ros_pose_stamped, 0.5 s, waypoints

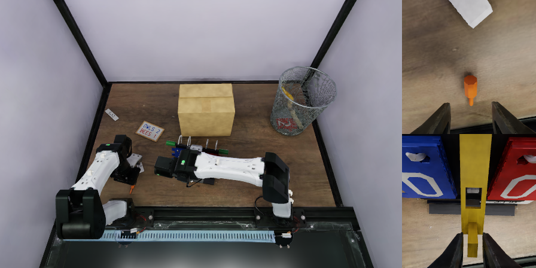R 151 44 145, 40 -6 -91, -17 -99 -1, 16. L 142 313 54, -8 1 -100, -25 -97 0, 35. Camera -172 3 959, 52 1 -86, 0 -100 -1
right_pose: {position: {x: 0.1513, y: 0.0440, z: 0.1453}, orientation: {x: 0.974, y: -0.083, z: 0.209, w: 0.013}}
right_gripper: {position: 0.0164}
left_pose: {position: {x: 0.1419, y: 0.3133, z: 0.0535}, orientation: {x: -0.991, y: 0.125, z: 0.038, w: 0.002}}
left_gripper: {position: 0.0349}

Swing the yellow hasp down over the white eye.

right_pose: {position: {x: 0.1540, y: 0.0441, z: 0.1329}, orientation: {x: 0.959, y: -0.087, z: 0.268, w: 0.018}}
right_gripper: {position: 0.0000}
left_pose: {position: {x: 0.1419, y: 0.3133, z: 0.0535}, orientation: {x: -0.991, y: 0.126, z: 0.039, w: 0.002}}
left_gripper: {position: 0.0346}
